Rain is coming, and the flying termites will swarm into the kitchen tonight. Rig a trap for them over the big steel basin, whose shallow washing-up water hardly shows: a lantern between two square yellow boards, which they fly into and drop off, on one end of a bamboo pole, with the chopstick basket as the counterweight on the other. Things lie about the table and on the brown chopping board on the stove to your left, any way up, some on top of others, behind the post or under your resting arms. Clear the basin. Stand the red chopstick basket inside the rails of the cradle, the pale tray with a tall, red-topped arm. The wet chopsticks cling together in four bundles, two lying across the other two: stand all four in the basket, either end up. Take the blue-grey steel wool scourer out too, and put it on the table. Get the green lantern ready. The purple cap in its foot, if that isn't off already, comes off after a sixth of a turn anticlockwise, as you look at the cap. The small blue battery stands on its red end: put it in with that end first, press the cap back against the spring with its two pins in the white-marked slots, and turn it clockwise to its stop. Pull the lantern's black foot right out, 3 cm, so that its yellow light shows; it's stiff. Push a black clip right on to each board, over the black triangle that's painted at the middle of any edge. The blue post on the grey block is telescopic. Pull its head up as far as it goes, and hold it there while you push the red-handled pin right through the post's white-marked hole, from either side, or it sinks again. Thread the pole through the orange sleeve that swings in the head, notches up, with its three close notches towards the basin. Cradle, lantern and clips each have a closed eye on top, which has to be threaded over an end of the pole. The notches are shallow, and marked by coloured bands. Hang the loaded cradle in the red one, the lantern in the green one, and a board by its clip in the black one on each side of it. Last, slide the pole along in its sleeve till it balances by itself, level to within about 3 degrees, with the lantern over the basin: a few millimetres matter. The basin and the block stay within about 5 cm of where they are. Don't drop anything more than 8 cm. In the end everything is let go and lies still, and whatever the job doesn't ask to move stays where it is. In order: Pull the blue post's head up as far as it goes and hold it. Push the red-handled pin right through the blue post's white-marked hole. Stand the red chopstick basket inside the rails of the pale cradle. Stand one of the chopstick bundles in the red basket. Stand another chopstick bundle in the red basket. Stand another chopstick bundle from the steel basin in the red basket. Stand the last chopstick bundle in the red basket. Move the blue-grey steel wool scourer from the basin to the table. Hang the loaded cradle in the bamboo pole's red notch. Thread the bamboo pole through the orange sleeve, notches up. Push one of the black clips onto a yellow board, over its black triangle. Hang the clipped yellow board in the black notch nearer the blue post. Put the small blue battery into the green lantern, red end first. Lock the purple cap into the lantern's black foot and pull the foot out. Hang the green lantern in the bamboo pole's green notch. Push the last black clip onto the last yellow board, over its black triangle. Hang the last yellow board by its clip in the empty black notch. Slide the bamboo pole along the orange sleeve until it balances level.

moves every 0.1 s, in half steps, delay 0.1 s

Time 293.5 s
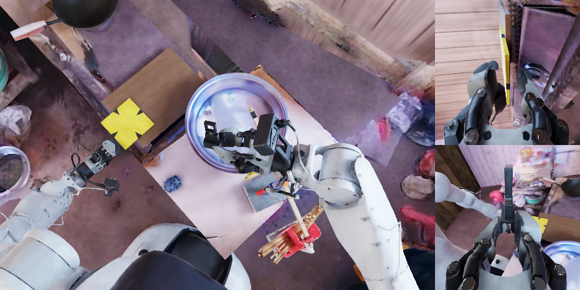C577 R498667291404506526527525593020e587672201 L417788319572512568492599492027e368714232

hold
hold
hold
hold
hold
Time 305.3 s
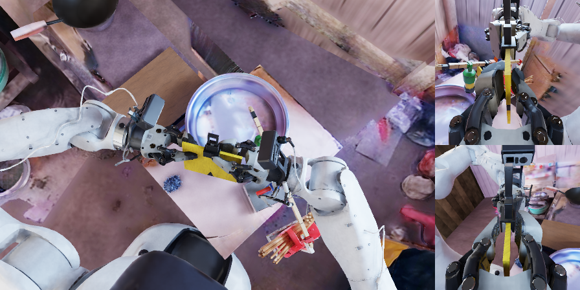C577 R498680288404495526524526594035e585689198 L492684289596494474474474407006e366652278

R503486501 L501504497
R503486501 L501504497
R500492500
R500496500
R521476500
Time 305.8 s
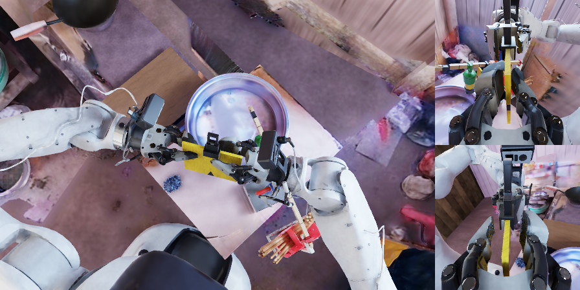C577 R499678288404493526524525594038e586688197 L492684289596495474474474407006e366652278

R541456499
R558448504
R539466503
R543488491500504496500e507506480 L494506510503498501495
R556504477499504494500e512516461 L490512519503496501495
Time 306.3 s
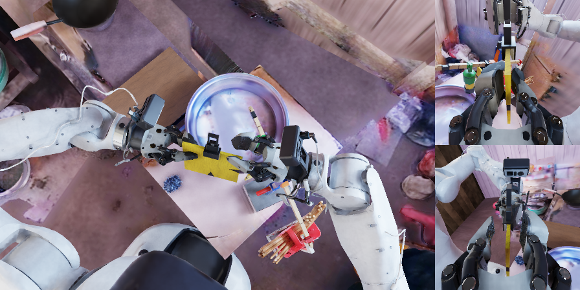C577 R508670287404495526524525594038e588684193 L492685289596496474474475407006e365652277

R571504475499508498500 L488512528502492499495
R557518463499514491500 L482522540503488501495
R544532452498520485500 L476530555503484501495
R531532450498518485500 L475530556503484501495
R526536448497518486500e508510413 L478534554504484500495
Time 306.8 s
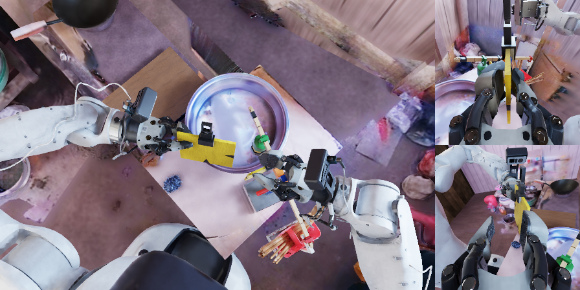C577 R522674278408503538538523590038e592685177 L487690299598497483483479404006e364654276

R526540446496520484500e504506406 L480536558505482501495
R525540447497520486500 L484538553504484502495
R526540448497518486500 L491536549505484501495
R527544447494516485500 L497542548506482503495e522492522
R530546448493518483500 L500542548505482501495
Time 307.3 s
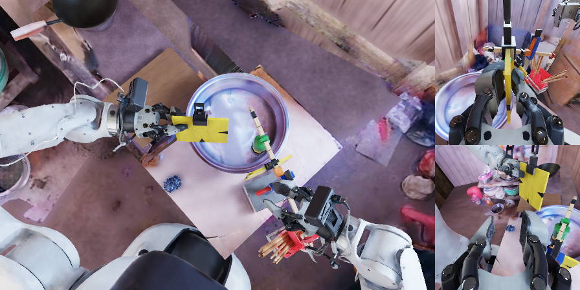C577 R529684265416516553555519581038e592682156 L485698312600498498498484401006e367654279

R518528467495510491500 L498526529503490501495
R518528467493508492500 L508530526504490502495
R526536457491512489500 L517536534505484501495
R535546448491516484500 L523546535506482503495
R521530467495510491500 L514530520504488502495
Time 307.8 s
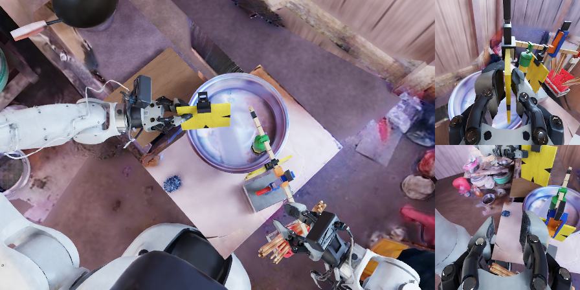C577 R536692255425528560566517574038e589674140 L487706321599498512512489401006e374652286

R523532471493510492500 L520526514503490501495e523510519
R529542462491512489500 L530528520504486500495
R538550453490516487500 L539536519505484501495
R523532471493510492500 L524524509503492501495
R526532473493510492500 L526522506501494502495
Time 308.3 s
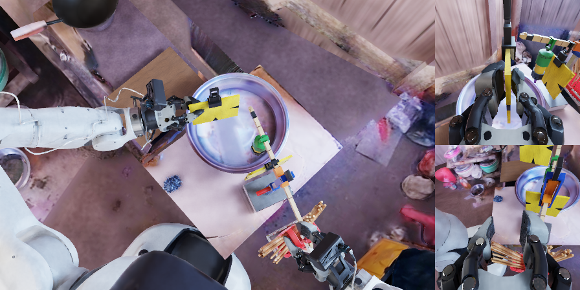C577 R542701247434537565574515566038e582665127 L494713325598499522522493403006e384654292

R535542468493514488500 L535526512503488501495
R544552461492518486500 L544528509504486500495
R525532474493510492500 L527520503503492501495
R528532477493512492500e482468485 L526518501503494501495
R538542474493516488500e477464483 L534520508504490500495
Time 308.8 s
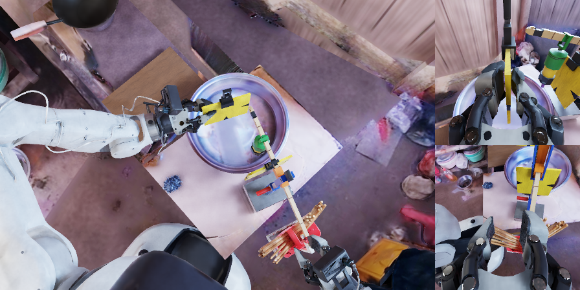C577 R551709241445545570582510557038e576658121 L502718328595498531531496405006e393658297

R544550468492516486500 L541524504503490501495
R527534478495510491500 L526516501
R522526483496510493500 L522512501503496501495e515520505
R522526485496510493500 L519510505504494500495e514522504
R522526485496508493500 L520510502
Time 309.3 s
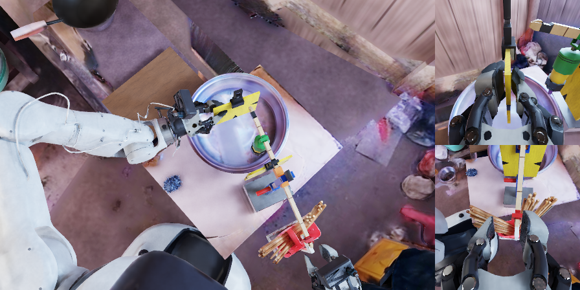C577 R559718235458553574588504547038e572653118 L509722328593498537537499407006e399662300

R516522488497506495500 L515510503500496500495
R514516492498506497500 L514506504
R511514491498506497500 L510504501502496499495
R509512492 L509504504
R508512493496504498500 L508506502
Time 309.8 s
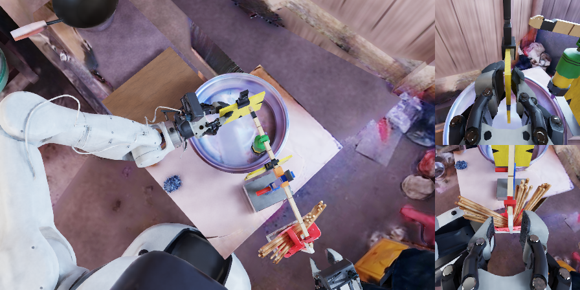C577 R562721233463556575590501543038e570651117 L512724328592498540540500408006e403664301

R510512494 L508504502500498500495
R509512492498504497500 L506502503503496501495
R507510496 L506500503
R501506497
R499502498
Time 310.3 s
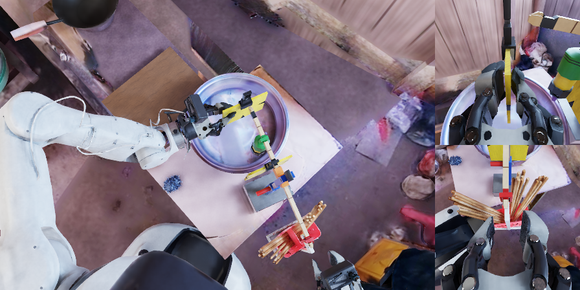C577 R564723232467557575591500541038e570651116 L514725328591498541541501409006e405666301

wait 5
L499508491
L501516481498502501495
L504520475
L507516475
L507512475
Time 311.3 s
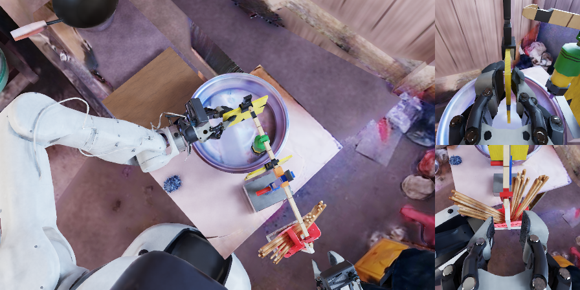C577 R564723232466558575591500541038e570651116 L514727326591498541541501409006e406667301

L508506477
L509504476
L510504478
L510504478
L509504479
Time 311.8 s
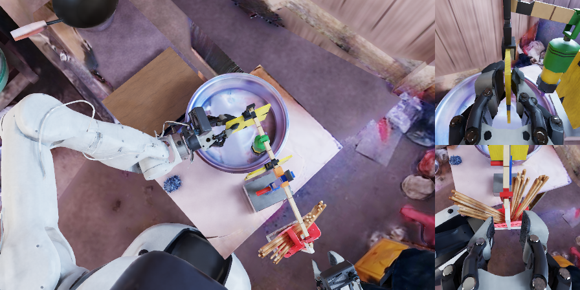C577 R564723232466558575591500541038e570651116 L516729321591498541541501409006e408669302

L504504484
L504504486
L506502487
L509502483
L505502488e496510498
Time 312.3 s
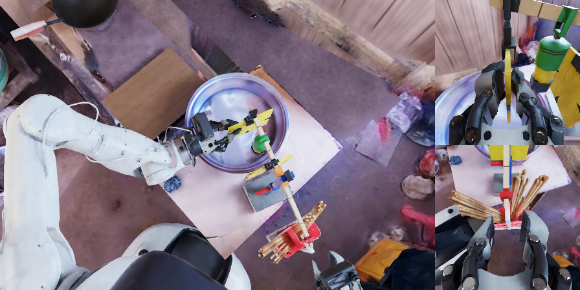C577 R564723232466558575591500541038e570651116 L518729318591498541541501409006e409670302

L500506493e495512499
L497510499
L498508501
hold
hold
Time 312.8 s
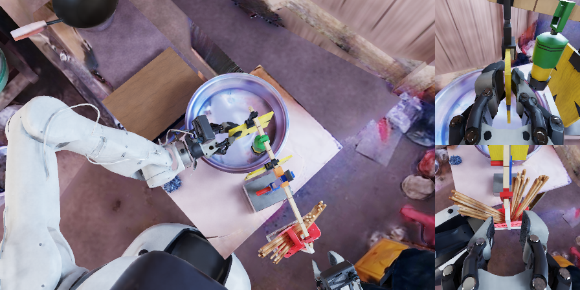C577 R564723232466558575591500541038e570651116 L518731316591498541541500409006e409672301

hold
hold
L500500500500500500525
L500500500498500501525
L500502500498500501519
hold
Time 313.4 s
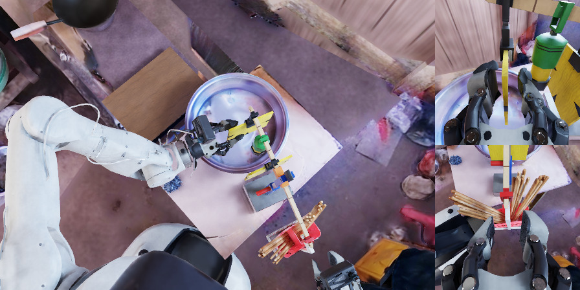C577 R564723232466558575591500541038e570651116 L518731316591498540540500409029e409672301

hold
hold
hold
hold
hold
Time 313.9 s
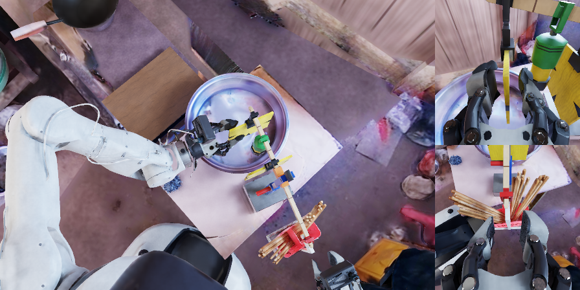C577 R564723232466558575591500541038e570651116 L518731316591499540540500409029e409672301

hold
hold
hold
hold
hold
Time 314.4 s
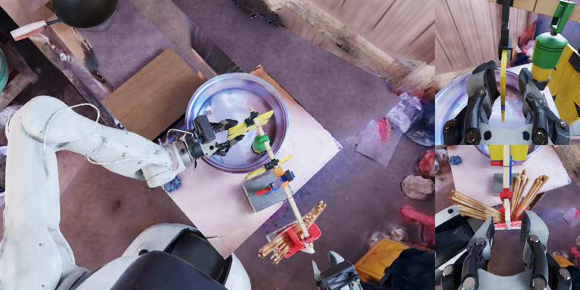C577 R564723232466558575591500541038e570651116 L518731316591499541541500409029e409672301

hold
hold
hold
hold
hold
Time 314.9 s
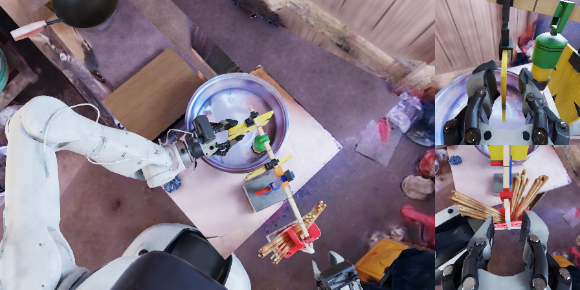C577 R564723232466558575591500541038e570651116 L518731316591499541541500409029e409672301

hold
hold
hold
hold
hold
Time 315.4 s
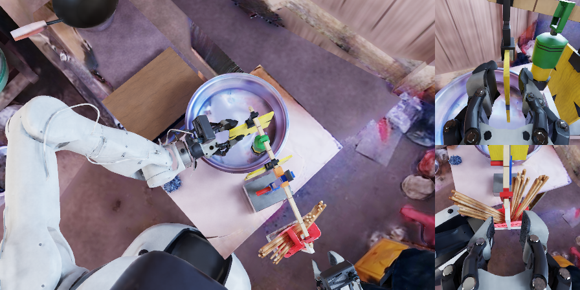C577 R564723232466558575591500541038e570651116 L518731316591499541541500409029e409672301

hold
hold
hold
hold
hold
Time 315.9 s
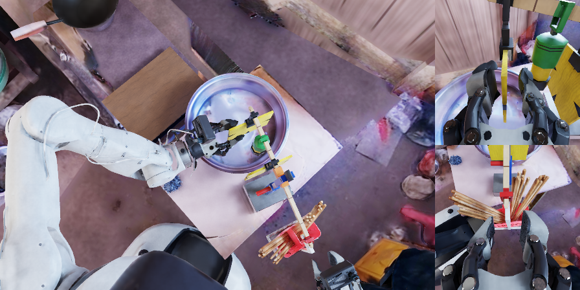C577 R564723232466558575591500541038e570651116 L518731316591499541541500409029e409672301

hold
hold
hold
hold
hold
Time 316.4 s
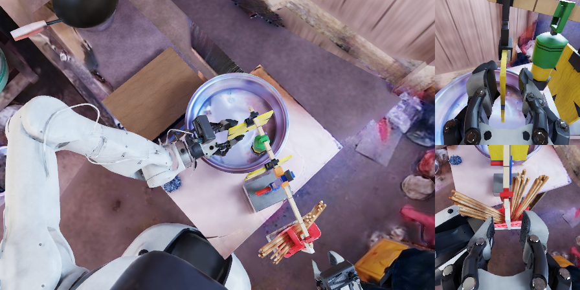C577 R564723232466558575591500541038e570651116 L518731316591499541541500409029e408672301

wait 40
R495506507 L472500488
R491512517 L444500475
R489512513 L454504480
R490510510 L454500487500502500500
R490514515 L440494488501504497500
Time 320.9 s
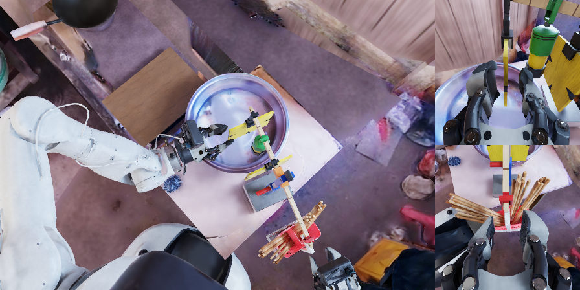C577 R563725235467558575591500541038e572653118 L509730312592498539539500408029e401670300

R491510512 L449500495
R492508509 L456496516502510499500e454490485
R496508509 L453486534502518496500e446482482
R493510508 L445490552503514498500
R495510507 L447488549502516496500
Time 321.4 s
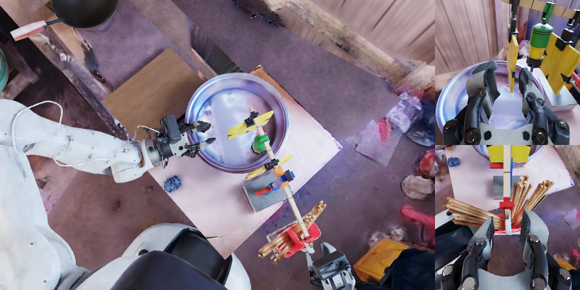C577 R561727237467557575591500541038e575655120 L497729316596496529529499404029e391667297

R495508507 L447486549502516496500
R498506508 L449488548503512498500
R500504504 L470492531503508498500
L474494524503508498500e486504492
L475494521502510499500e486504492
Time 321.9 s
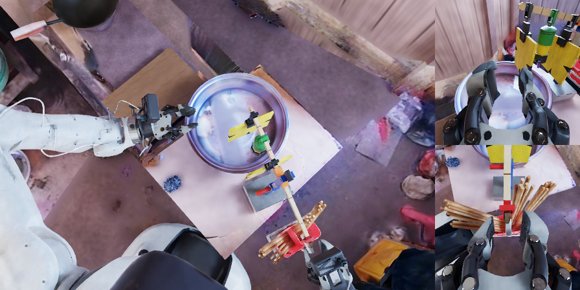C577 R561728239466557575591500541038e576657121 L487726324598493518518499402029e386664294

L474494527502506499500
L481494520502504499500
L486494515502504499500
L486494512502504499500
L488496511502504499500
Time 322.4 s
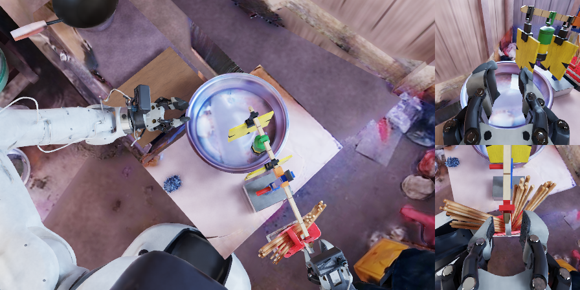C577 R561728239466558575591500541038e576657121 L482725328599492513513499401029e384664293

L488498511
L488498511502504499500
L491500508
R500500500500500500462 L496502505
R500500500500500500462
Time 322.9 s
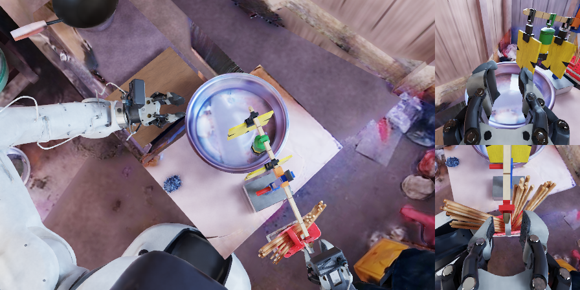C577 R561728239466558575591500541025e576657121 L480724330599491510510500401029e384664293

R500500500500500500475
R500500500500500500492
R500500500500500500492
R500500500500500500492
hold
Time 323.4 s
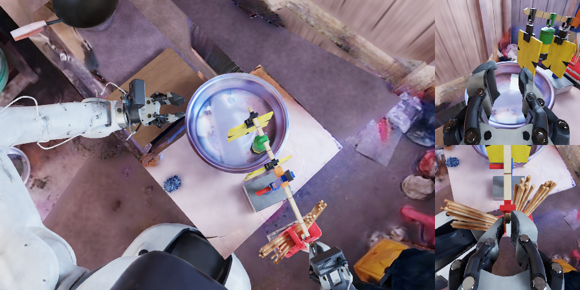C577 R561728239466558575591500541009e576657121 L480724330599491510510500400029e384664294

hold
hold
hold
hold
hold
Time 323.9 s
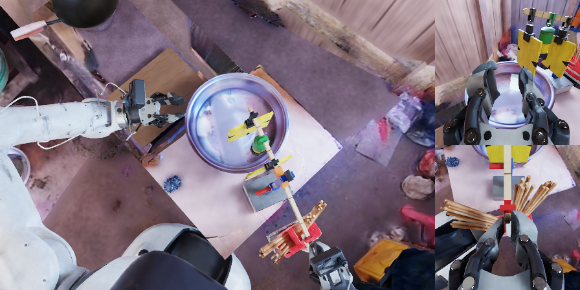C577 R561728239466558575591500541009e576657121 L480724330599491510510500400029e384664294

hold
hold
hold
hold
hold
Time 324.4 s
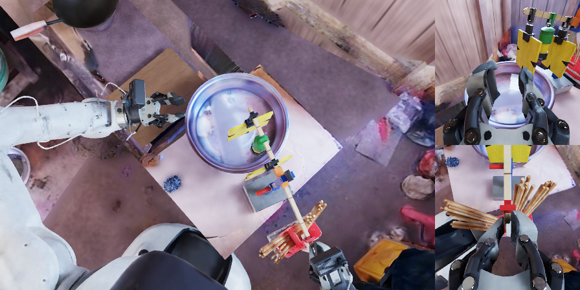C577 R561728239466558575591500541009e576657121 L480724330599491510510500400029e384664294

hold
hold
hold
hold
hold
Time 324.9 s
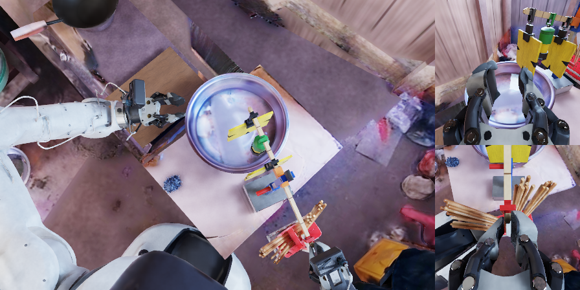C577 R561728239466558575591500541009e576657121 L480724330599491510510500400029e384664294

hold
hold
hold
hold
hold
hold
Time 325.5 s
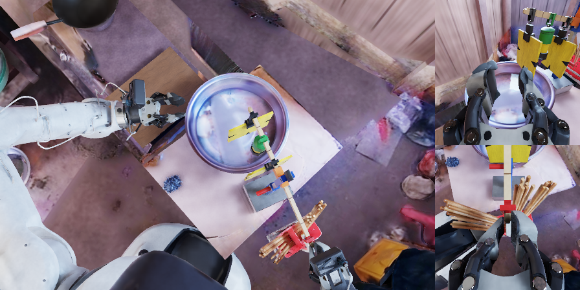C577 R561728239467558575591500541009e576657121 L480724330599491510510500400029e384664294

hold
hold
hold
hold
hold
hold
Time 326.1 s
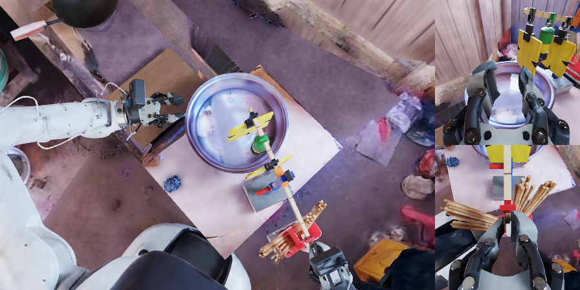C577 R561728239467558575591500541009e576656121 L480724330599491510510500400029e384664294

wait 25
R498496497
R497492495
R497492495
R497494499
R496496505
R493496508
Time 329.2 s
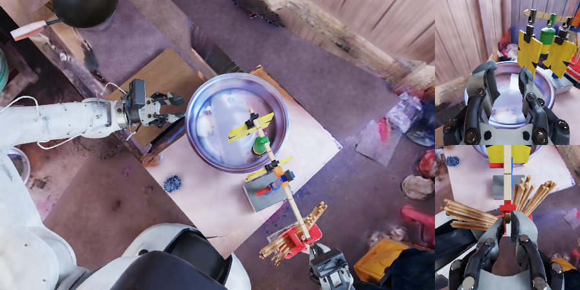C577 R561728238467558574591500541009e575656120 L480724330599491510510500400029e384664294

R491494512
R490492515
R493492511
R493492511
R492492514
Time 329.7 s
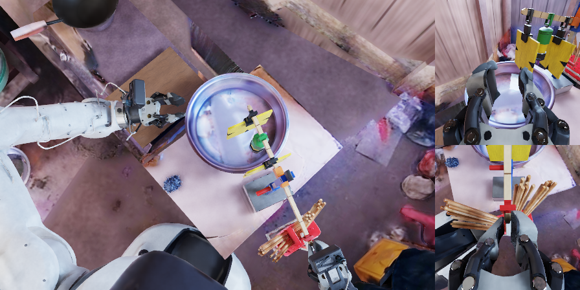C577 R560728240467558574591500541009e577657121 L480724330599491510510500400029e384664294

R493492511
R492494509
R492494509
R493494508
R496494505
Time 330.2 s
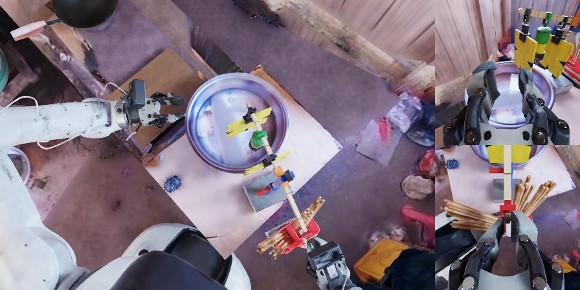C577 R559727241467558574591500541009e578658122 L480724330599491510510500400029e384664294

R497494502
R497494502
R497494502
R497496502
R497498502
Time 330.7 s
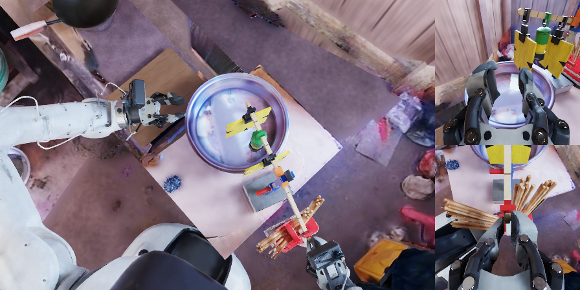C577 R559727242467558574591500541009e578659122 L480724330599491510510500400029e384664294

hold
hold
hold
hold
hold
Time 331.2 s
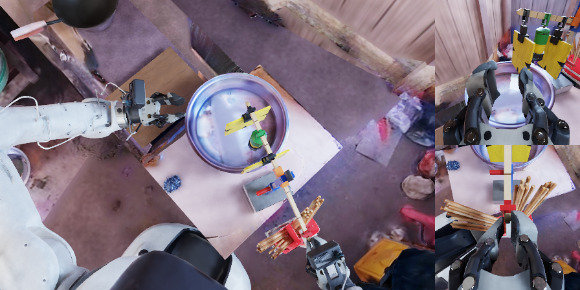C577 R559727242467558575591500541009e578659122 L480724330599491510510500400029e384664294

hold
hold
hold
hold
hold
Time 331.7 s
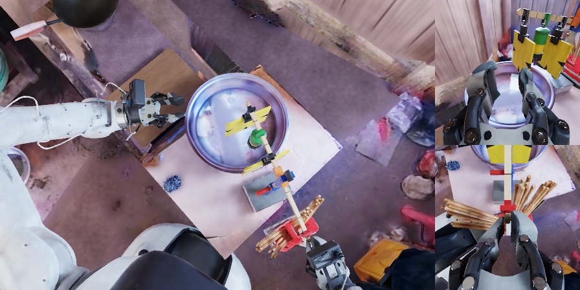C577 R559727242467558575591500541009e578659122 L480724330599491510510500400029e384664294

hold
hold
hold
hold
hold
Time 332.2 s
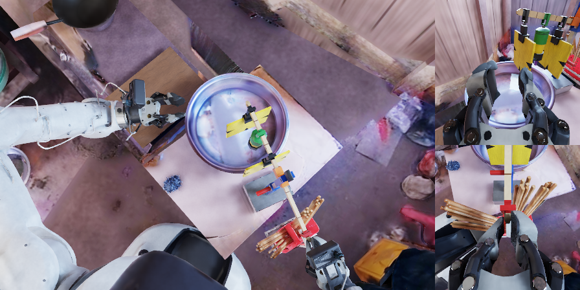C577 R559727242467558575591500541009e578659122 L480724330599491510510500400029e384664294

hold
hold
hold
hold
hold
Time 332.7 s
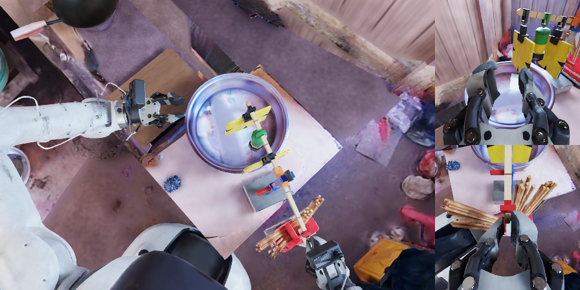C577 R559727242467558575591500541009e578659122 L480724330599491510510500400029e384664294

hold
hold
hold
hold
hold
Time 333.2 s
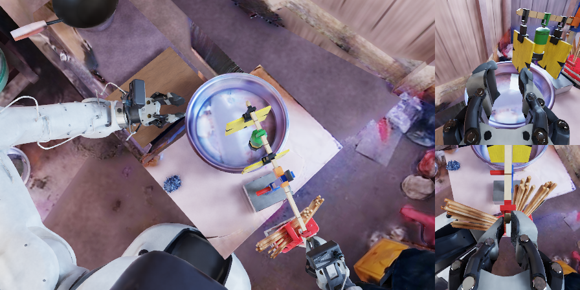C577 R559727242467558575591500541009e578659122 L480724330599491510510500400029e384664294

hold
hold
hold
hold
hold
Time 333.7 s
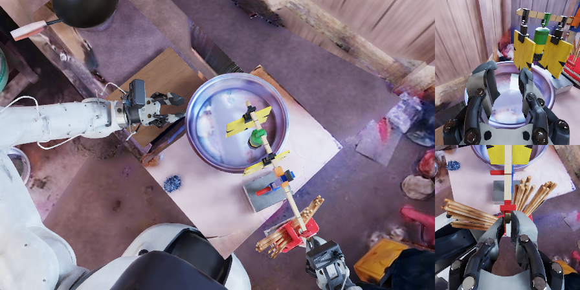C577 R559727242467558575591500541009e578659123 L480724330599491510510500400029e384664294

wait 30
R499500498
hold
hold
R498500501
R496498505
R494498510
R494496513
R493496516
R493496516
R493496516
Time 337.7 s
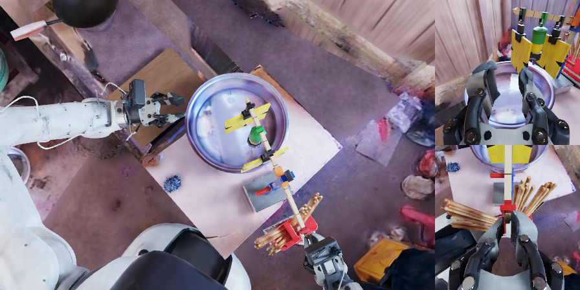C577 R557726245467558575591500541009e579661124 L480724330599491510510500400029e384664294

R494496513
R496496509
R496496509
R494496513
R495496512
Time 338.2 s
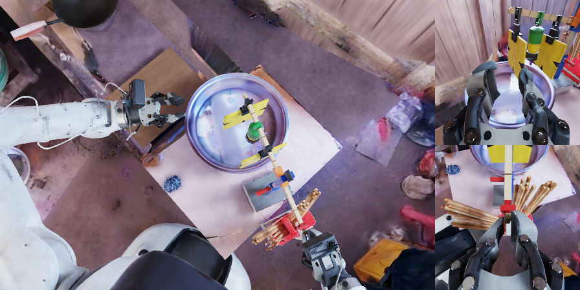C577 R556726247467558574591500541009e581662125 L480724330599491510510500400029e384664294

R496498509
R499498505
hold
hold
hold
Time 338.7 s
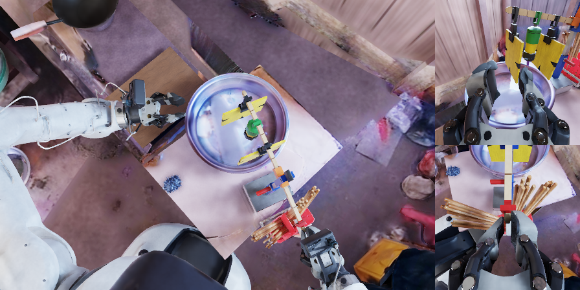C577 R556726248467558575591500541009e582664126 L480724330599491510510500400029e384664294

hold
hold
hold
hold
hold
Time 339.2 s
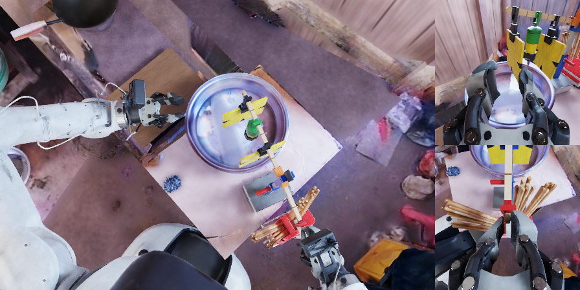C577 R556726248467558574591500541009e582664127 L480724330599491510510500400029e384664294

hold
hold
hold
hold
hold
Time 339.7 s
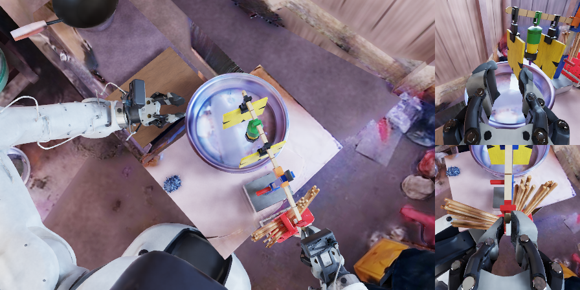C577 R556726248467558575591500541009e582664127 L480724330599491510510500400029e384664294

hold
hold
hold
hold
hold
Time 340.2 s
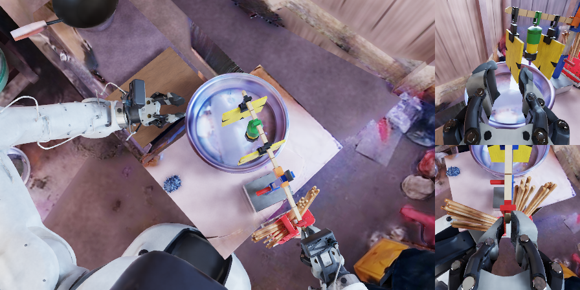C577 R556725248467558575591500541009e582664127 L480724330599491510510500400029e384664294

hold
hold
hold
hold
hold
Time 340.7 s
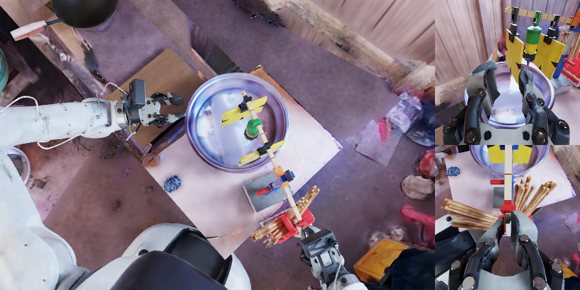C577 R556725248467558575591500541009e582664127 L480724330599491510510500400029e384664294

hold
hold
hold
hold
hold
